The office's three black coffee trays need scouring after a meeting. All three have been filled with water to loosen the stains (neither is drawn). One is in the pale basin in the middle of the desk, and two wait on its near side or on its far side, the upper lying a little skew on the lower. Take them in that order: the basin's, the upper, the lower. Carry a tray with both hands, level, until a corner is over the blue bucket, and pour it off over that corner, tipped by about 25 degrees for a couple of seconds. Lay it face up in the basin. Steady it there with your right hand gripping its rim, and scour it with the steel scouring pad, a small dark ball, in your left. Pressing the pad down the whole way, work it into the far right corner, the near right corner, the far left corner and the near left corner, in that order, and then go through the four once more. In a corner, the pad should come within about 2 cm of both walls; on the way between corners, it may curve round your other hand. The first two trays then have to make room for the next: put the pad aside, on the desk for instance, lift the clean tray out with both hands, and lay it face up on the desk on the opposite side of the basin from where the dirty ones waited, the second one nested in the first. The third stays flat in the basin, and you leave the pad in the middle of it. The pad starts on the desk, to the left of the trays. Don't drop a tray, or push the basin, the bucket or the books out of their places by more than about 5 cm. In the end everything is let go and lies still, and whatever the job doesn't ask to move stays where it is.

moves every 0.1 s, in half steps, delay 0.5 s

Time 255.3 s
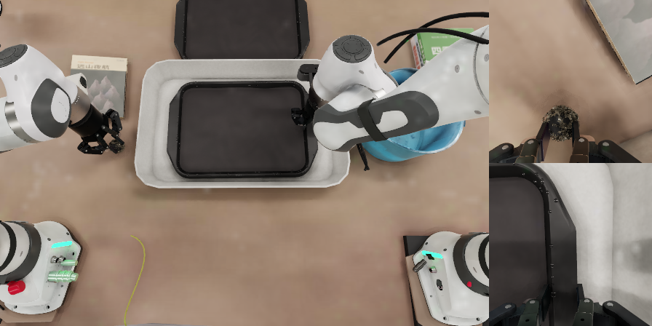C574 R551715338499600499600501502035e605563278 L414709321519597488551501586029e384550267

L583492530498488499490
L598498537498486499490
L586504534496488498490
L591512536496488498490
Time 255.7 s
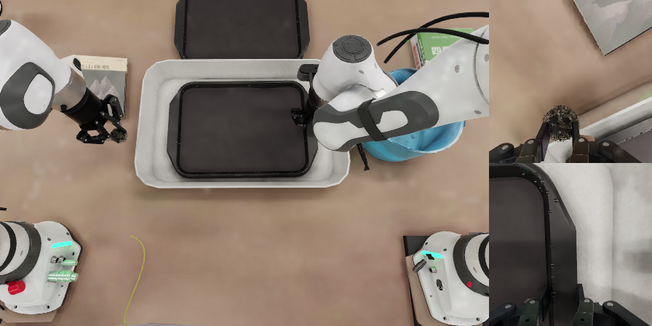C574 R551715338499600499600501502035e605563278 L422694323523597490546498589029e375547255

L596516541496486498490
L605516545496484498490
L591516541498486499490
L595518543498486499490
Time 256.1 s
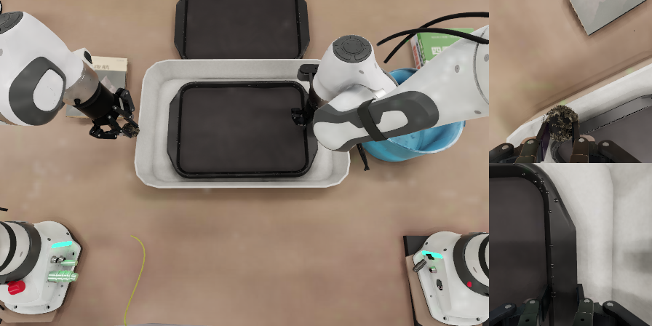C574 R551715338499600499600501502035e605563278 L432690325525597492543497590029e376547255

L599518544499484497490
L608518547499484497490
L595518543499486497490
L597520543499486497490
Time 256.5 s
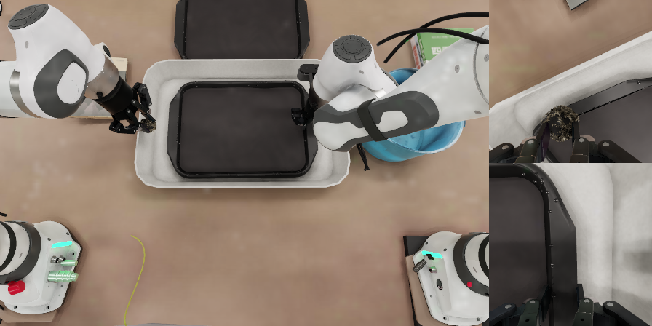C574 R551715338499600499600501502035e605563278 L443690329526596491539498592029e382548260

L601520543499484497490
L609520545500484496490
L596520541501486498490
L599522543501486498490
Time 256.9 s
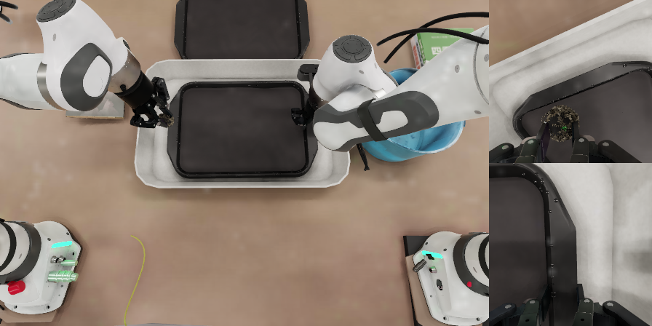C574 R551715338499600499600501502035e605563278 L454690332527596492534498594029e388550265

L601522543500484496490
L611522546500482496490
L596522541502486496490
L600524541502486496490
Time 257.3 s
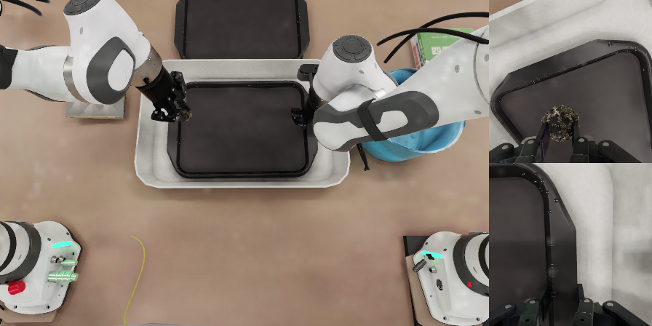C574 R551715338499600499600501502035e605563278 L466689336529596493529499596029e394552269

L602524542502484496490
L611522546500484496490
L596524541501486498490
L599526540501486498490
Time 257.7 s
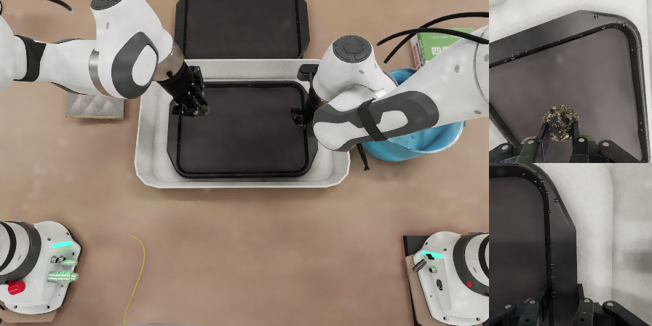C574 R551715338499600499600501502035e605563278 L476689340530595494525499597029e400555272

L600526541499486497490
L608524543499486497490e562556542
L592524539501488498490
L595526538500488500490
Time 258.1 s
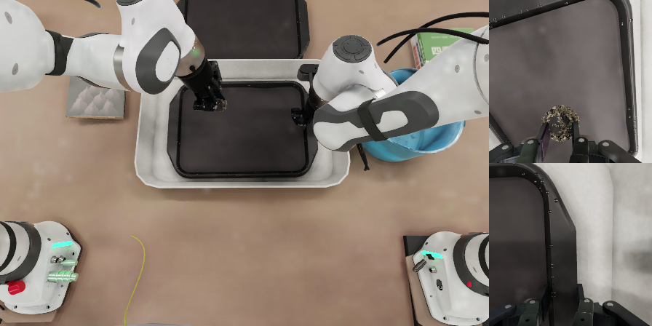C574 R551715338499600499600501502035e605563278 L489689344532595495519498598029e406559276

L599528540498486499490
L607526542498486499490
L592528535498488499490
L595534534498490499490
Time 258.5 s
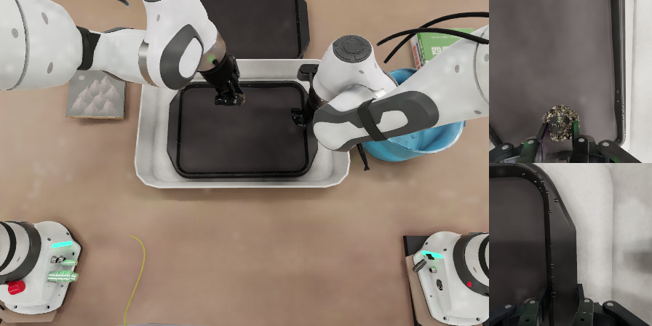C574 R551715338499600499600501502035e605563278 L501689349534594497514498599029e412563279

L597540535498488499490
L604544538498488499490
L589542533499490502490
L581562531499490502490
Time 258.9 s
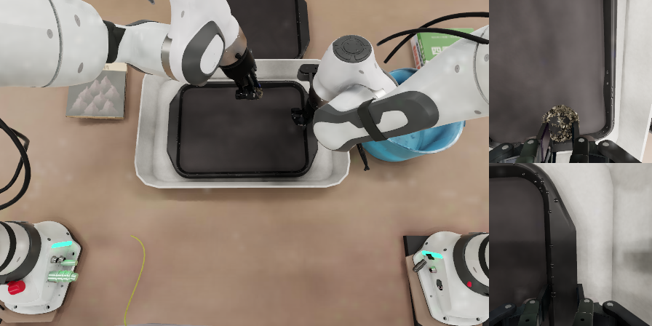C574 R551715338499600499600501502035e605563278 L513689353535594499508498600029e418568283

L574582530499492502490
L568590529499492502490
L556600523499494502490
L545604518
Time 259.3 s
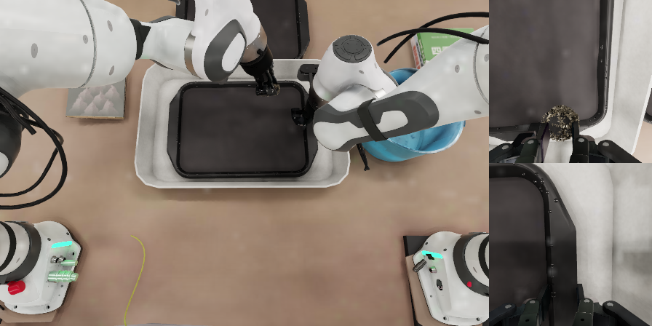C574 R551715338499600499600501502035e605563278 L525690357537593500503499600029e424575286

L535592515
L531578513
L530564515
L530556515
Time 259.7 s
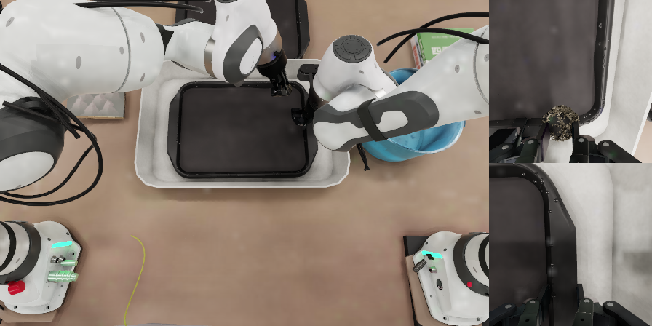C574 R551715338499600499600501502035e605563278 L533697360537593501499499600029e430584289

L532550520504496497490
L533550528504496497490
L533548532
L531546533
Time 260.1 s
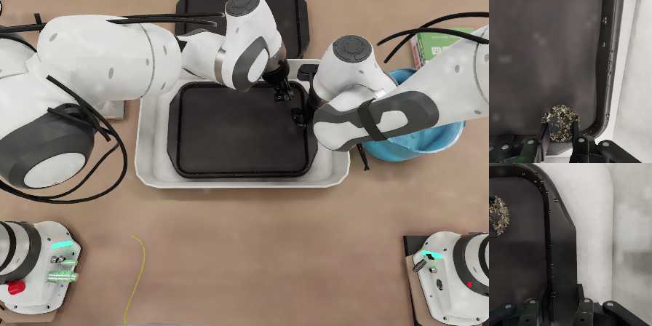C574 R551715338499600499600501502035e605563278 L535707361536593500499500600029e434592291

L528544529
L523538520
L521538517
L520536514
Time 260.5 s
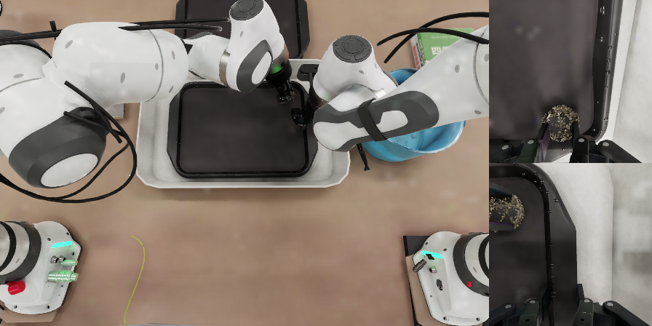C574 R551715338499600499600501502035e605563278 L537711363536593500499500600029e436596293

L517538515
L516540517
L513540513
L510540512
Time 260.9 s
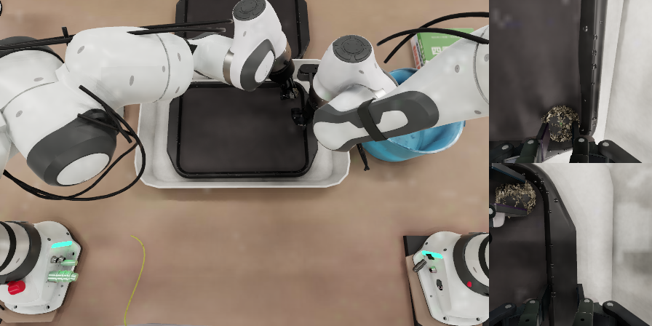C574 R551715338499600499600501502035e605563278 L540713366538593502498499600029e437601294

L507540512
L504540511
L503540513
L503540513
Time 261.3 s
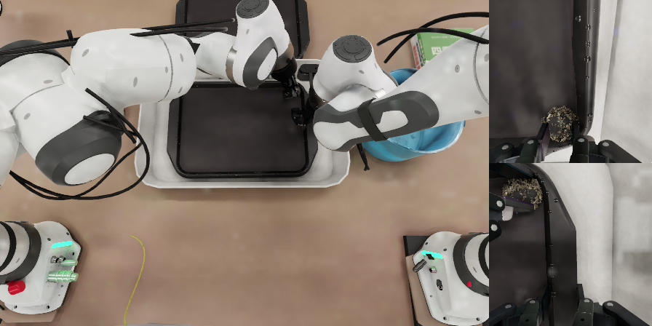C574 R551715338499600499600501502035e605563278 L542713368538593501498499600029e437604295

L501538512
L499538511
L482538491
L465538472
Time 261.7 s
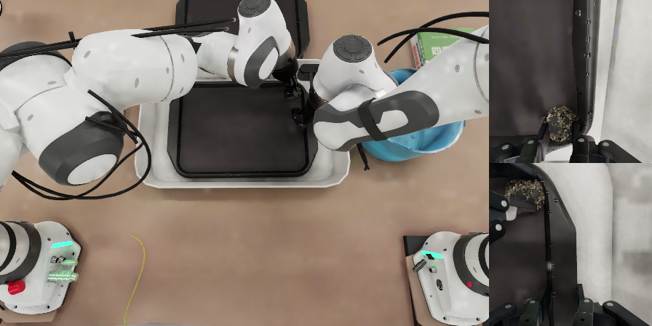C574 R551715338499600500600501502035e605563278 L542713368538593501499500600029e438605295

L448538447
L431536423
L418534399
L424534405496500507490
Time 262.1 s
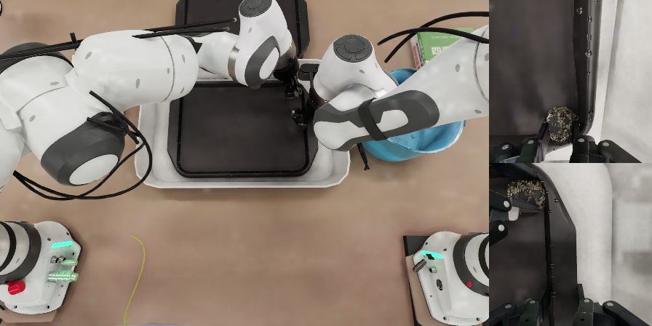C574 R551715338499600500600501502034e605563278 L543713368538593500498500600029e438605295

L429536391496502509490
L434536380496502509490
L440536370496502507490
L446536384497502505490
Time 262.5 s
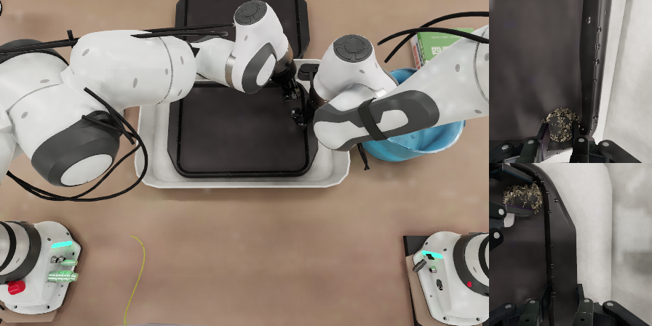C574 R551715338499600500600501502034e605563278 L541714366539592504497497600029e437601294

L452536380496502504490
L458536377496500504490
L465536369
L466536387
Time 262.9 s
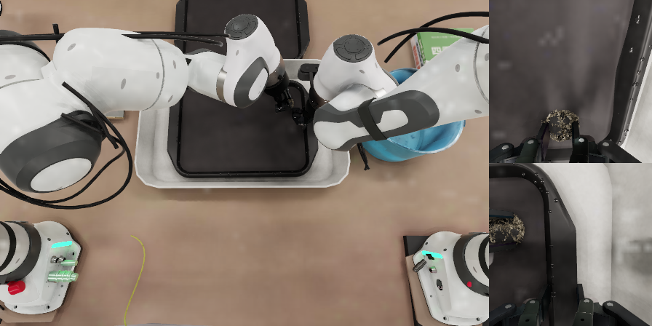C574 R551715338499600500600501502034e605563278 L536714356538593504497497600029e435593290

L478536386
L487538386
L497538380
L492538398
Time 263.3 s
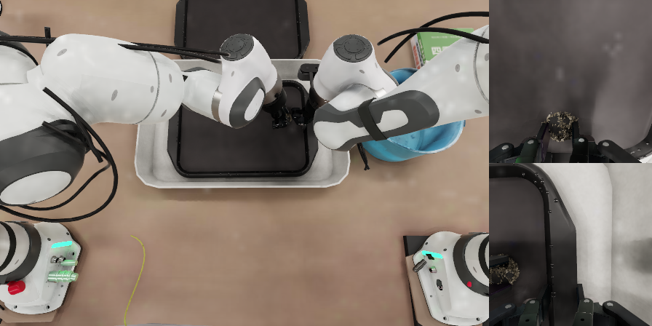C574 R551715338499600500600501502034e605563278 L534714344538593503497498600029e435587285

L502538401498498504490
L511538405
L509538419
L506538429
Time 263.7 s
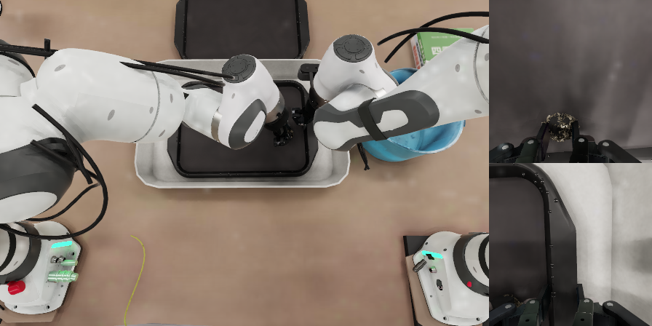C574 R551715338499600500600501502034e605563278 L536714331538593502498498600029e435584280

L504538442
L506538452
L509538455
L512538457
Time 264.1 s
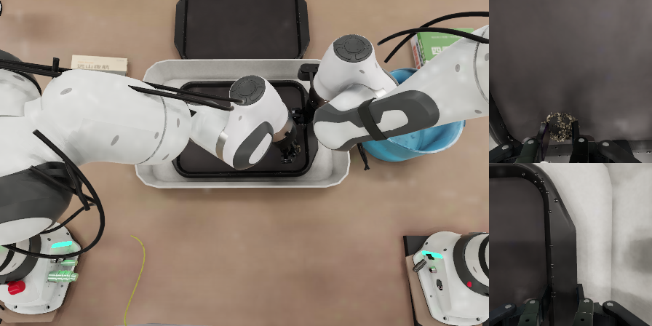C574 R551715338499600500600501502034e605563278 L540714320538592502499499600029e437583275

L516538459
L492538480
L470538494500498504490
L445538513499498506490
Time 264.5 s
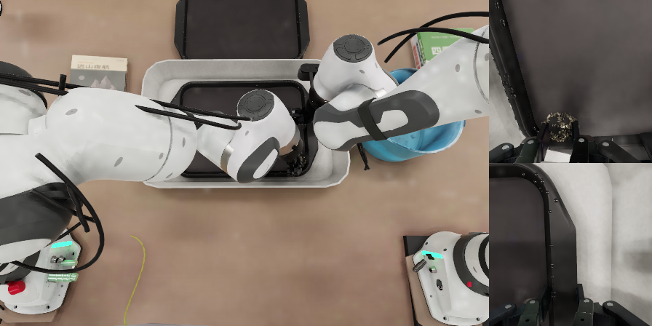C574 R551715338499600500600501502034e605563278 L543714312538593501499499600029e439583271

L419536529498498508490
L402536541499498511490
L386536546498500513490
L377536542498502513490
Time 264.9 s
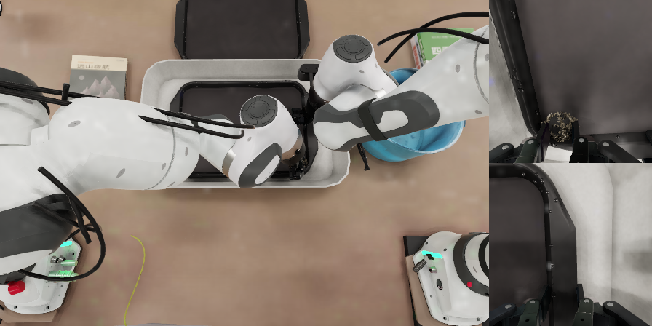C574 R551715338499600499600501502034e605563278 L544714310537593502498499600029e440583269

L374534538497502514490
L395534519496502512490
L395534515496502513490
L392534516496502513490
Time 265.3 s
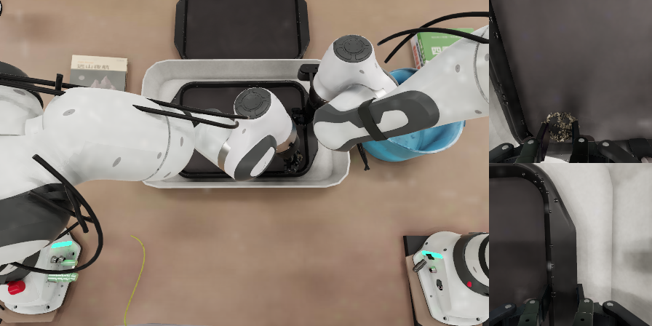C574 R551715338499600499600501503034e605563278 L540714316536593503497498600029e438582272

L386532524496504513490
L399532515494504513490
L395532519494502513490
L391532522496502513490
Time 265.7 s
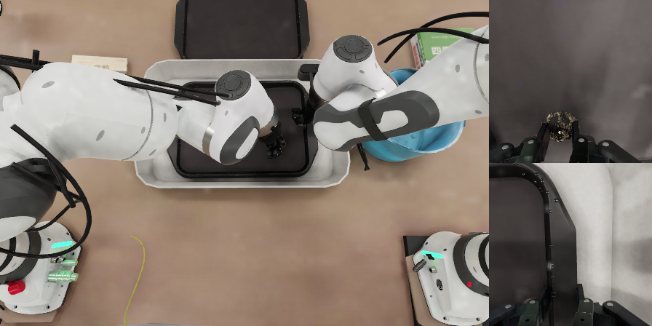C574 R551715338499600499600501503034e605563278 L528714326534594504496497600029e434579275

L387530526496502513490
L401530516496504512490
L400530517496504513490
L396530520496504513490
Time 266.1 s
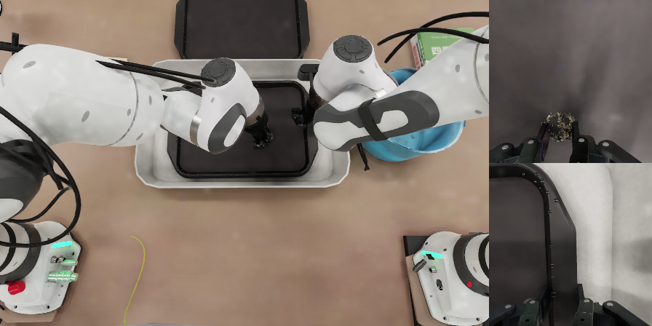C574 R551715338499600499600501503034e605563278 L520714331531595504496497600029e431577278

L388528527496504513490
L404528517496504512490
L399528519496504513490e486492506
L398528521497504514490
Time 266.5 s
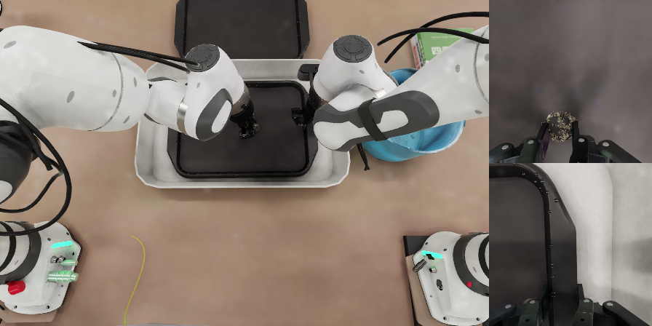C574 R551715338499600499600501503034e605563278 L510714338529596504496497600029e427575280

L393526527497502514490
L410526516496502512490
L407528516496504512490
L403528519496504512490
